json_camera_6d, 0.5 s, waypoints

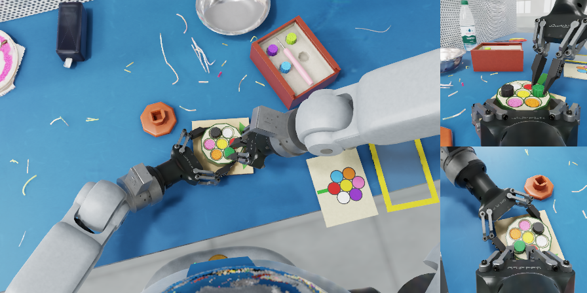R 22 11 1003, -49 15 86, 18 -95 27, 21. L 10 -5 1039, 79 -42 46, 55 80 -22, 90. Camera 1021, 0 -27 -96
{"right": {"position": [0.022, 0.011, 1.003], "rotation": [-0.853, -0.284, -0.439, 0.177, -0.947, 0.267], "gripper": 0.021}, "left": {"position": [0.010, -0.005, 1.039], "rotation": [0.274, -0.429, -0.861, 0.555, 0.802, -0.223], "gripper": 0.090}}

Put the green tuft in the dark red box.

{"right": {"position": [0.026, -0.001, 0.974], "rotation": [-0.857, -0.264, -0.442, 0.153, -0.950, 0.271], "gripper": 0.000}, "left": {"position": [0.008, -0.004, 1.041], "rotation": [0.278, -0.433, -0.857, 0.556, 0.800, -0.225], "gripper": 0.049}}
